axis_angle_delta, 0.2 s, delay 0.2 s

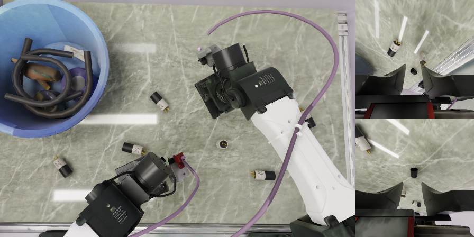R 414 -106 88, 20 12 -97, 52 -85 0, 56. L 205 121 93, 10 -12 -99, -90 -44 -4, 48. Camera 307 29 701, 10 -3 -99, 2 -100 3

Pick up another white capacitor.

right position: -0.9 -0.4 1.5; rotation: -0.43 0.90 -0.03 0.3; gripper: 5.6
left position: 6.2 0.5 -2.0; rotation: 0.23 0.10 -0.97 37.3
